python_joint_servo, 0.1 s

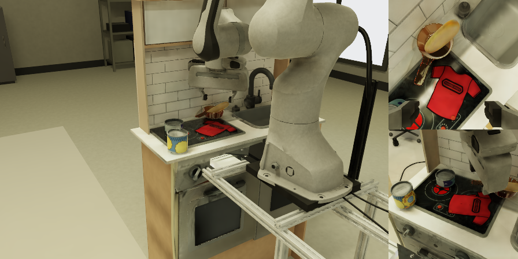R joints -5 10 -3 -158 -4 170 89, 389 -48 107, 3 -3 -100, -73 -68 -1, 77. Camera -546 590 463, 80 -47 -38, -50 -86 0
arm.servo_j([-0.079, 0.166, -0.049, -2.759, -0.076, 2.960, 1.554])
arm.gripper.move(0.077)

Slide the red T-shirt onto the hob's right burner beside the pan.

arm.servo_j([-0.067, 0.013, -0.052, -2.821, -0.080, 2.870, 1.564])
arm.gripper.move(0.078)
